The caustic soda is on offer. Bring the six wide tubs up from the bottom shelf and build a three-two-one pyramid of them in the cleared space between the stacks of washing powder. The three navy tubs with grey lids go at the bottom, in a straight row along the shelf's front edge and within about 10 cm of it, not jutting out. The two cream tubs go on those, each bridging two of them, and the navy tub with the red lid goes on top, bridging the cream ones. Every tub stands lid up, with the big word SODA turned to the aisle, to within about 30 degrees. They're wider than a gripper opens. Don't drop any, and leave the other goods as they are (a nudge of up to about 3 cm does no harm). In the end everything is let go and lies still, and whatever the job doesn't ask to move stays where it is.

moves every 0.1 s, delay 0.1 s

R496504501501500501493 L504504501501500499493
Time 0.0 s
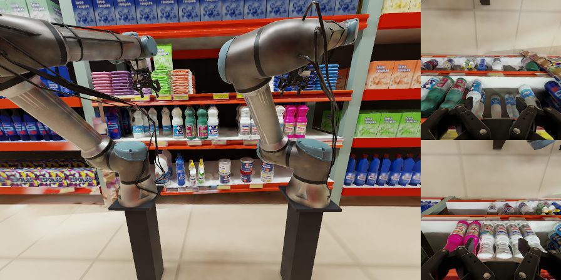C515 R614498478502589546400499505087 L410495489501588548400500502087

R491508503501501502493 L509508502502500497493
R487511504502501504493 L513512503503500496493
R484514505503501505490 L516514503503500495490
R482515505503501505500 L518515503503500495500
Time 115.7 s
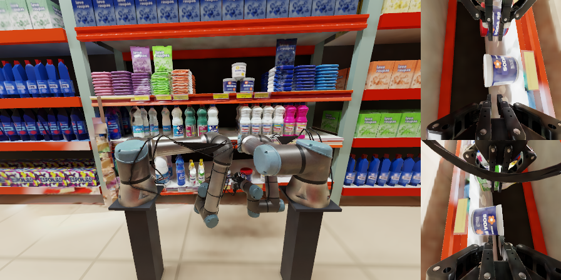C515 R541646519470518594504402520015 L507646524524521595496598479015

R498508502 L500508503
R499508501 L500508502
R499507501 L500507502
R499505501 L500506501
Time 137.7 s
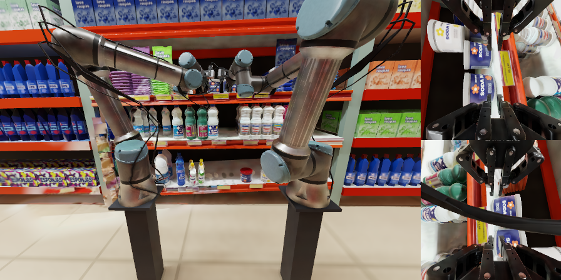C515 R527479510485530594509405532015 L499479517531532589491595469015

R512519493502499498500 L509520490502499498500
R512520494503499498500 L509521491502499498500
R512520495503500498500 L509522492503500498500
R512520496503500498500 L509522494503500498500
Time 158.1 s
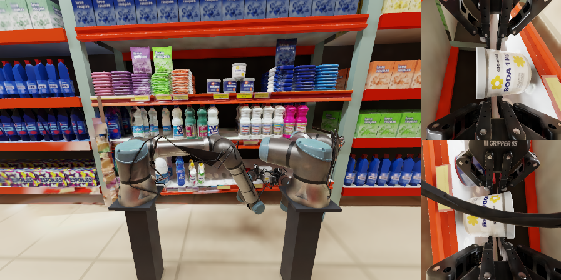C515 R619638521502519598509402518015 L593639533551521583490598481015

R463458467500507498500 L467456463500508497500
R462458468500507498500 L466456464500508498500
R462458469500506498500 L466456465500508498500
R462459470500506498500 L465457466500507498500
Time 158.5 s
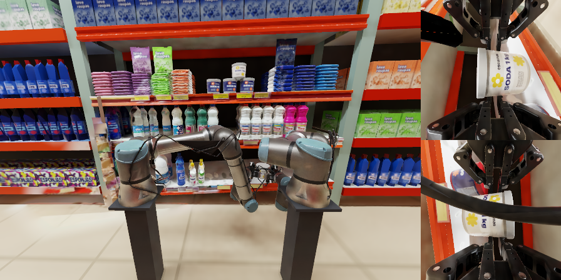C515 R610629513508519598509402518015 L585630525556520580491598482015

R461460471499506498500 L465458467499507498500
R460460473499507498500 L463458468499506497500
R459460474499507498500 L462458469499506497500
R456457475499506498500 L459456470499506497500
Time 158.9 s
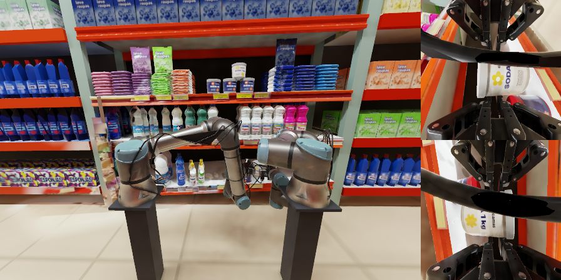C515 R601620507514520597508402519015 L575620518561520577491598481015

R454455475499506498500 L456454470499505498500
R448450478499503498500 L450449471499503498500
R444446481 L446444473499501498500
R440440487499498498500 L441439477499498498500
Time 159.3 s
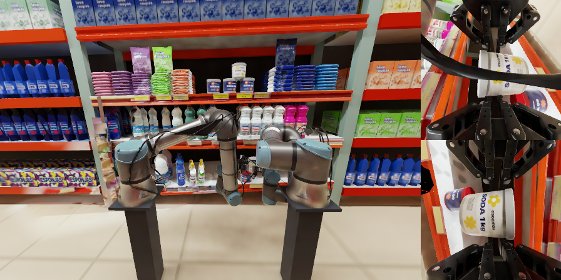C515 R591610501519521596507402520015 L564610511563520575492598481015

R437436492499495498500 L438434481499496498500
R451449495500495499500 L453448486499496498500
R452446498500495499500 L455445490499496499500
R454444500500495500500 L456443493499496499500
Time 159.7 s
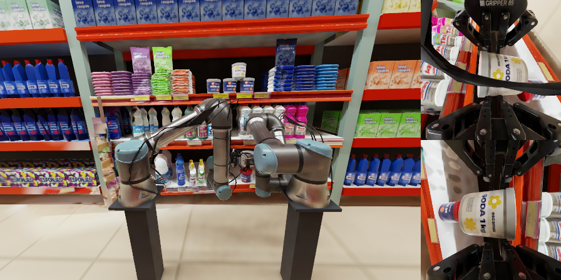C515 R577596499517521596505402521015 L550597507561520576494598480015

R455438502500496500500 L458436495500497499500
R456432503500496500500 L459431496
R461430503501496499500 L464430497500498499500
R466430502501496499500 L469431497501498499500
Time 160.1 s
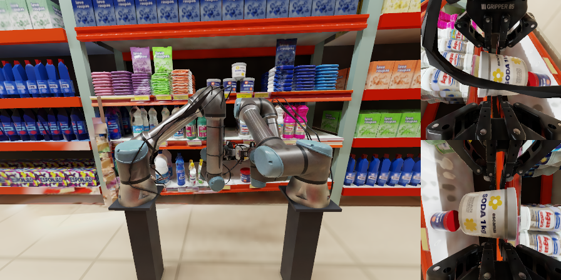C515 R567583500515522597504402521015 L540583506559520578495598479015

R473432502501495500500 L477432497501497499500
R479434501501494500500 L482434496501496499500
R485435501501493500500 L488435495500495499500
R489435501501491500500 L492435494500494499500
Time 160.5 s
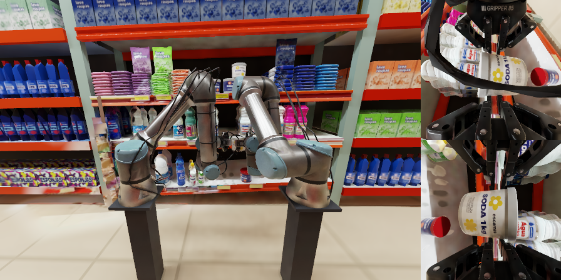C515 R561567500512521597503402521015 L533567506557519580496598479015

R492435501501490500500 L495435493500494499500
R495434502500490500500 L498434492500493499500
R497434501500489500500 L500434492500493500500
R498433501500489501500 L501433491500492500500
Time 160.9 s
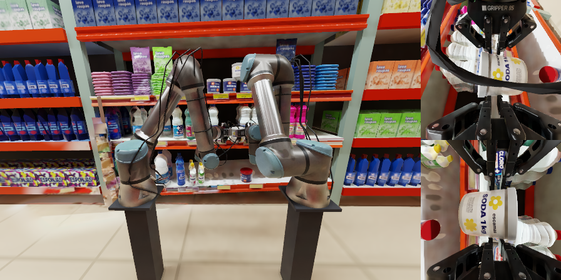C515 R559551501505521598502402521015 L531552505552519583498598479015

R498432500500489501500 L502432491500492500500
R498432500501489501500 L502431491500492500500
R498430500501490500500 L501430492500493499500
R497429499501491500500 L500429492500493499500
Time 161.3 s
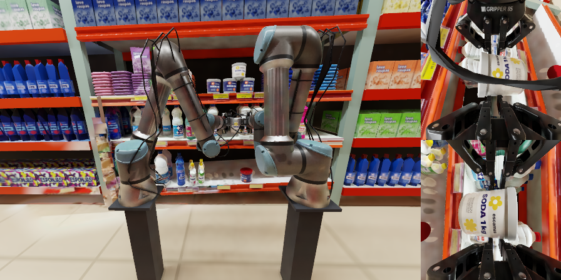C515 R560536502497521598500402521015 L531536503546519587500598479015

R495428499501492500500 L499428493500494499500
R493427499500493500500 L497427493500495499500
R491425499500494500500 L495426494500496500500
R489424499500494500500 L493425495500497500500
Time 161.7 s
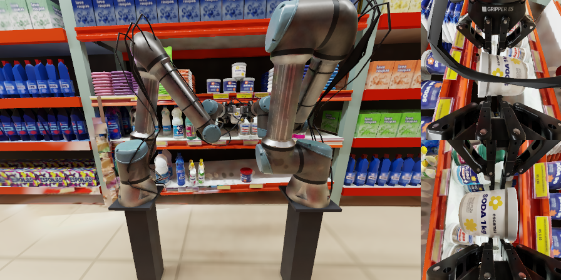C515 R559519503491521597499402521015 L531519502541519589501598479015

R486423498500496500500 L490423496
R484422498500497500500 L488422497
R480420498 L484421498
R477419498 L481420499500501499500
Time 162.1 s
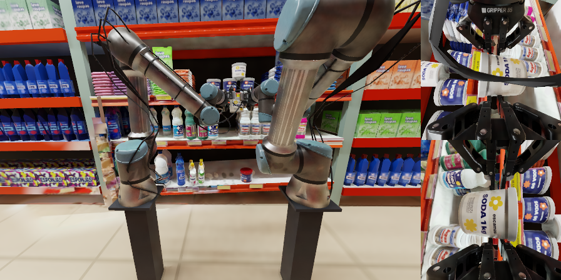C515 R557501503488522597498402521015 L529501501539519590501598479015

R473418497500501500500 L476419500500503499500
R469417497500502500500 L473418502500504499500
R465414497501504500500 L469416503500506500500
R471434497501503500500 L475435502500505500500
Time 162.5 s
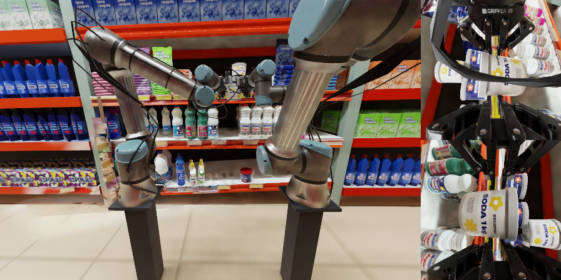C515 R551482503489522597498402522015 L523482502540518590502598479015

R469432497501504501500 L472434503500506500500
R466432497501505501500 L470433503500507500500
R462426497501506501500 L467427504500508500500
R462428497501506500500 L466429504500508500500
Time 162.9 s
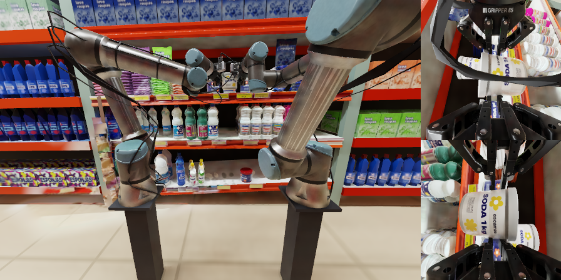C515 R545466503493521597499402521015 L516466503544518588501598479015

R462432497500506500500 L468432504500508500500
R467444497500505500500 L473444503500507500500
R472454497500504500500 L478455502500506500500
R480469498 L486470501500504500500
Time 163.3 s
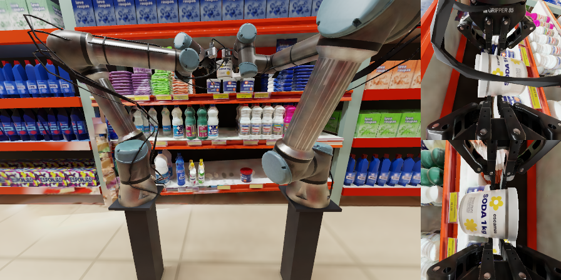C515 R537450503498521598500402521015 L509450504549518585500598479015

R486481498 L492482500500503500500
R491490498 L497490499
R494495499 L500495498
R495497499 L501498498
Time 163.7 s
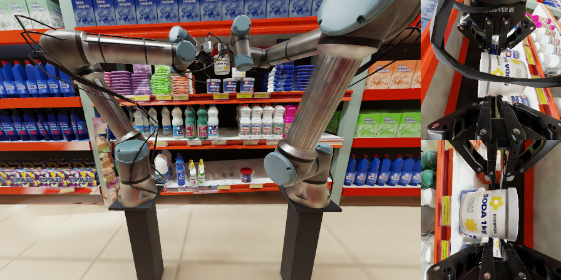C515 R534444502501521598501402521015 L505444505550518584500598479015

R496499499 L502499498
R496499499 L502500498
R496500499 L502500498
R496500499 L502500498
R497500504 L503501504
R497500509500500501500 L503501510
R498501514 L503501516500502501500
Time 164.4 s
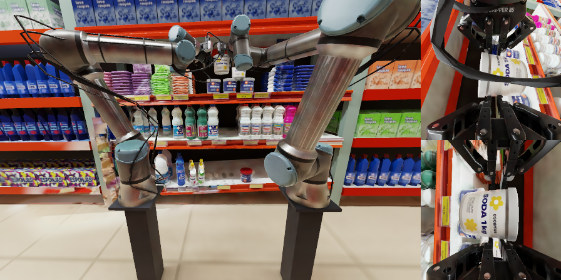C515 R533443503501521598501402521015 L505443505551518584500598479015

R498501518 L504502520
R498501520 L504502521
R498501521500500501500 L504502522500503501500
R498501521 L504502523
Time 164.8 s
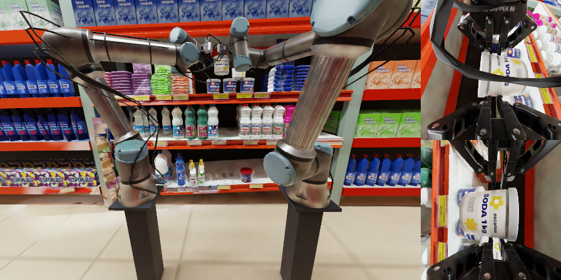C515 R534444507502521598501402521015 L505444510551519584499598479015

R498500520501501501500 L504502521
R498500520 L504502522
R498500520 L504502522
R498500521 L504502522
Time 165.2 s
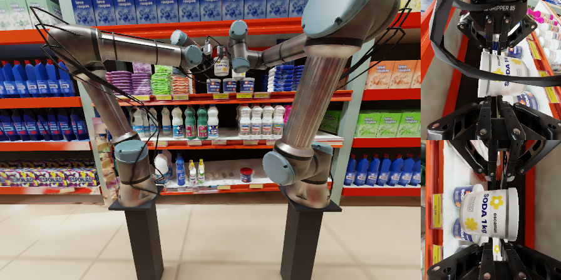C515 R534444512503521598502402521015 L506444516552519583498598479015

R498500522 L504501523500502500500
R498500522 L504501523
R498500522 L504501523
R498500522500500501500 L504501523500502500500
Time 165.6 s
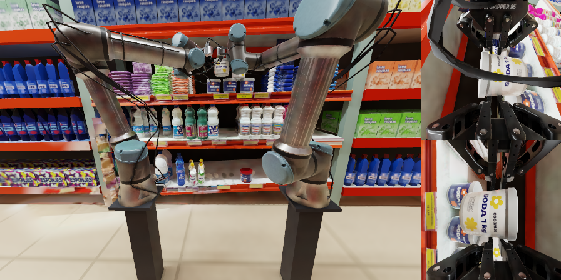C515 R534445517503521598502402521015 L506445521552519583498598479015

R498500521 L504501522
R498500522 L504501522
R498499522 L504500522
R497499523 L504500522
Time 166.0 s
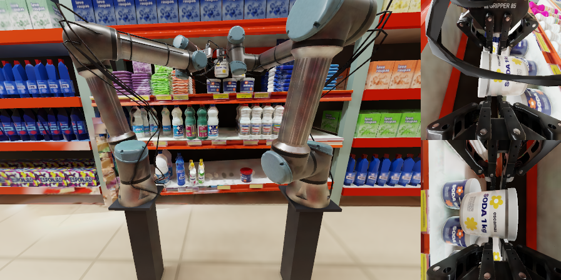C515 R534445523504521598503402521015 L506445527553519583498598479015

R497499523 L504500522
R497499523 L504500522
R497499522 L504500520
R497499520 L504500519
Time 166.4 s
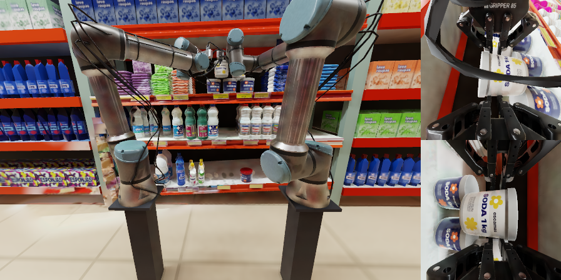C515 R535445528504521598503402521015 L507445533553519583498598479015

R497499518 L504500517
R497499517 L504500515
R497499513 L504500512
R497499512 L503500511
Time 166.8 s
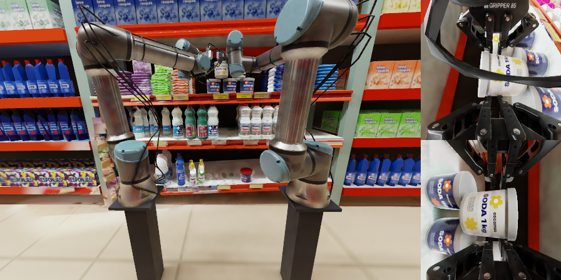C515 R535445533504521598503402521015 L507445538553519583498598479015

R497500511 L503500509
R496500510 L503500509
R496500510 L503500508
R496500508 L504500507
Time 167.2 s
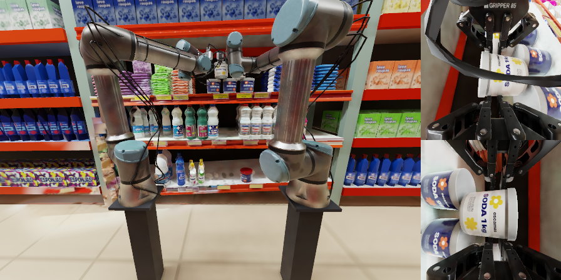C515 R535445536504521598503402521015 L507445541553519583498598479015

R496501507 L504502505
R497502505 L504503504
R496503504 L504504503
R496503503 L504504502
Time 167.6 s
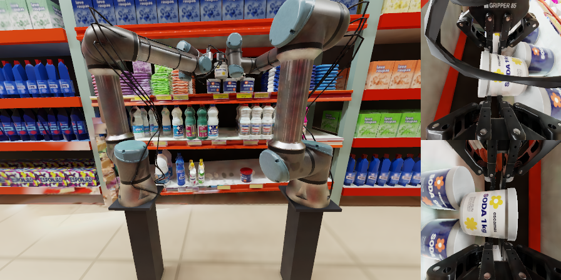C515 R535445538504521598503402521015 L507445543553519583498598479015

R496503503 L503504501
R496503502 L503504501
R496504502 L503504500
R496504501 L503505499
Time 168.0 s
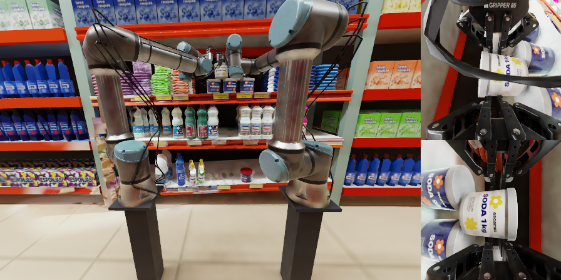C515 R535446539504521598503402521015 L507446543553519583498598479015

R496505500 L504505499
R496505500 L504505498
R496505500 L504505498
R496505500 L503505498
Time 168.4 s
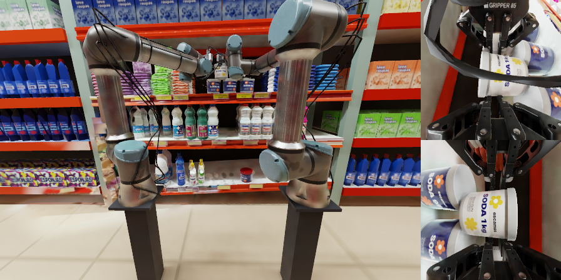C515 R535447539504521598503402521015 L507447544553519583498598479015

R496505499 L503505498
R496505499 L503505498
R496505499 L503506498
R496506499 L503506498
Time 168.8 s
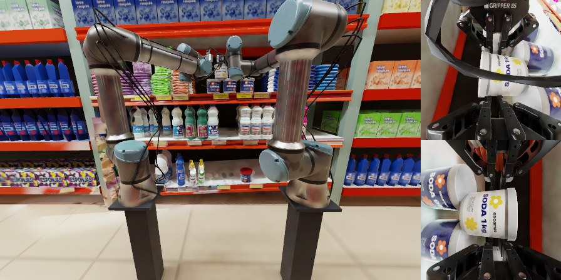C515 R535448539504520598503402520015 L507448544553519583498598479015

R496505499 L504506498
R496504499 L504505498
R496504499 L504504498
R496503500 L504504498
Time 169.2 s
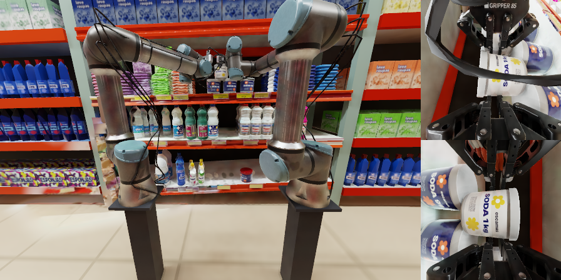C515 R535448539504520598503402520015 L507448544553518583498598479015

R496503500 L504503498
R496502500 L504503498
R496502500 L504503498
R496502499 L504503498
R499502499 L501502498
R501501499 L499501499
R502501497 L497501497
R503501495 L496501496
R503500490 L495500491
R503499486 L494499487
R502499482 L493499483
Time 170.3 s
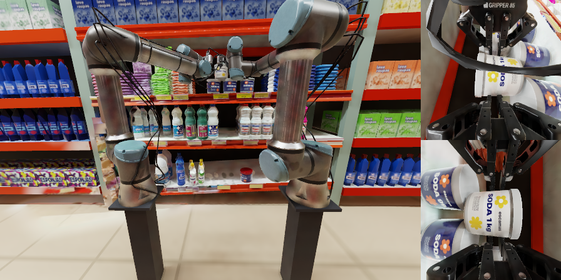C515 R535449538503521598503402521015 L507449543554519582498598479015

R500499479 L494499479
R499500476 L495500477
R499501475 L495501476
R499503475 L496504476
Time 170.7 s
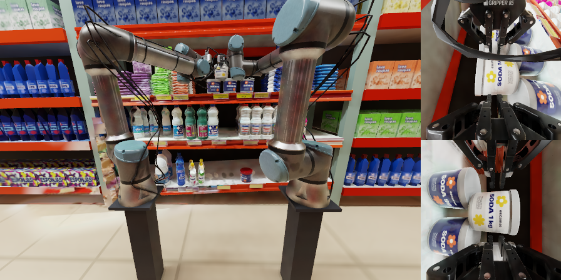C515 R536449534503521598503402521015 L505449539554519582498598479015

R499505475 L497506476
R499508476 L499508477
R500511477 L500510477
R500512478 L500512478
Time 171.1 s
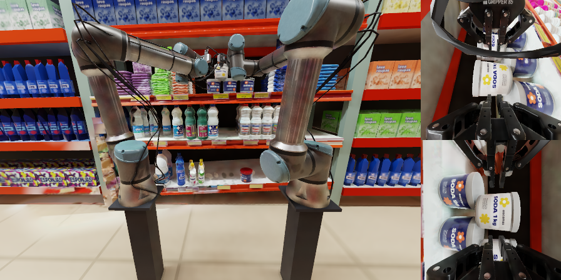C515 R536450528503521598503402521015 L505451533554519582498598479015

R501513479 L501513479
R501515480 L501515480
R501516481 L502516481
R501517482500499500500 L502517482501499500500
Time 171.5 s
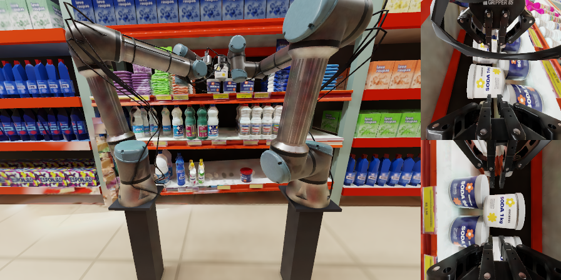C515 R536454524503521598503402521015 L505454528554519582498598479015

R501517483 L502517483
R502518484 L502517484
R502518484 L502518485
R502519485 L503519486
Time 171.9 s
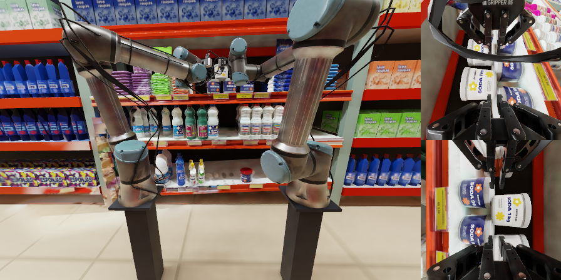C515 R536458520503521598503402521015 L506458525553519583498598479015

R502520485 L503520486
R502520486 L503520487
R502520486 L503519487
R502520487 L503520488
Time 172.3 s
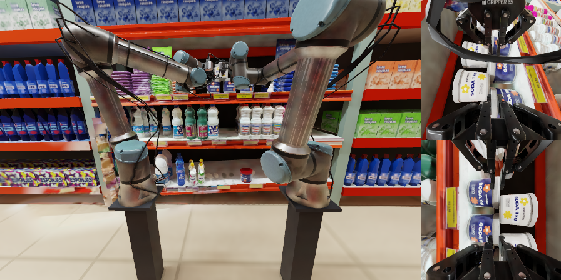C515 R537463517502521598502402521015 L507463521553519583498598479015

R502520488 L503520488
R503521488 L504521489
R503521488 L504521489
R503522488 L504522490
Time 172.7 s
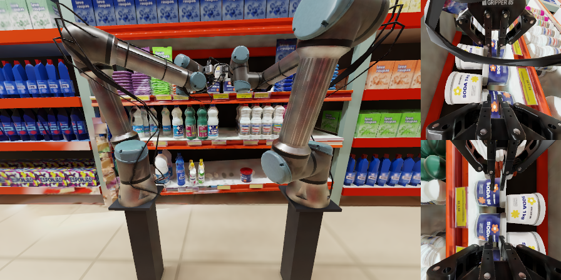C515 R537468514502521598502402521015 L508468519553519583498598479015

R503521489 L504521490
R503521490 L504522491500500501500
R503522490 L504523492
R503522491 L504523492
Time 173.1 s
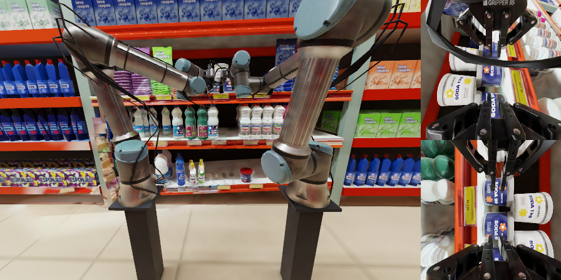C515 R538473512502521598502402521015 L509473517553519583498598479015

R503523491501500501500 L504524493
R503523491 L504524493
R503523491 L504524493
R503524492 L504524493
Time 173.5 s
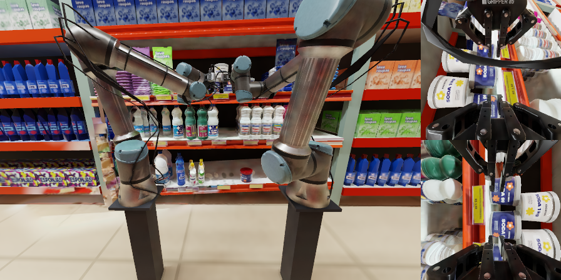C515 R539479510502521598503402521015 L510479515553519583497598479015

R503523493 L504522493
R503523493 L504523494
R503523494 L504523495
R503524494 L504523495
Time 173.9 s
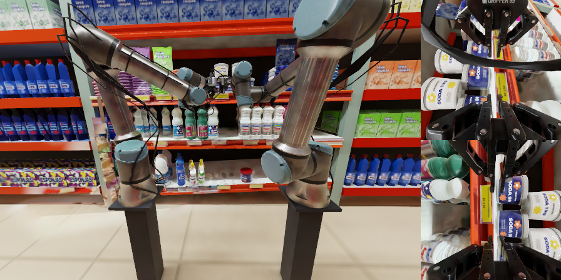C515 R539484508502521598503402520015 L511484514553519583497598479015

R504524494 L504524495
R504524495 L504524495
R504524495 L505524495
R504524495 L505524495
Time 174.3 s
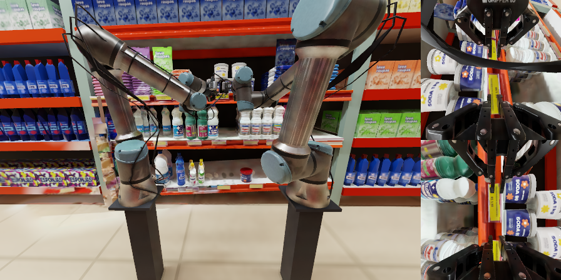C515 R540490507502520598503402520015 L512490513553519583497598479015

R503523495 L504523496
R504524495 L504523496
R504524495 L504523497501500501500
R504524496 L504524497
